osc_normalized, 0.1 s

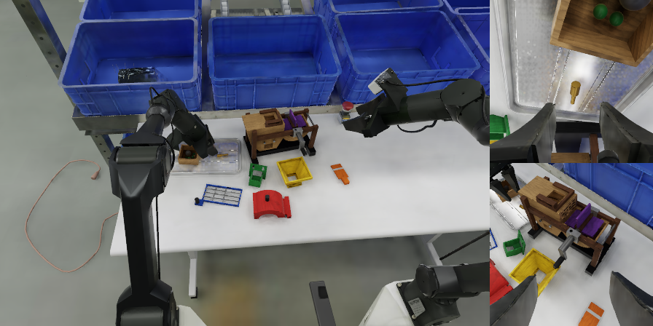R 357 -194 252, 56 53 -64, 69 -73 0, 59. L 477 164 54, 8 -45 -89, 99 15 1, 35. Camera -137 126 733, 62 -7 -78, -11 -99 0

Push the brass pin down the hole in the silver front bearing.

[0.000, 0.000, 0.000, 0.000, 0.000, 0.000, -0.21, 0.004, -0.010, -0.028, -0.002, 0.000, -0.065, 0.31]
